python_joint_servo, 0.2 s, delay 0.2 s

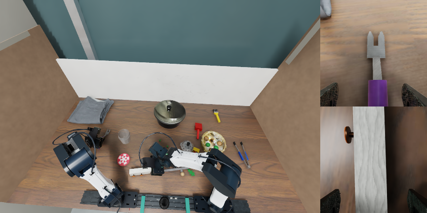R joints 57 102 54 -21 -17 -38, 160 88 45, -5 45 -89, 99 14 1, 62. L joints 47 109 51 1 41 47, 344 467 46, 76 -15 -64, -20 -98 -1, 59. Camera -84 45 882, 67 1 -74, 5 -100 2
right.servo_j([1.003, 1.772, 0.948, -0.366, -0.296, -0.657])
right.gripper.move(0.062)
left.servo_j([0.822, 1.908, 0.882, 0.012, 0.720, 0.824])
left.gripper.move(0.059)

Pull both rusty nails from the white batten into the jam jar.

right.servo_j([1.029, 1.851, 0.933, -0.290, -0.286, -0.632])
right.gripper.move(0.061)
left.servo_j([0.781, 1.966, 0.867, 0.098, 0.697, 0.769])
left.gripper.move(0.058)
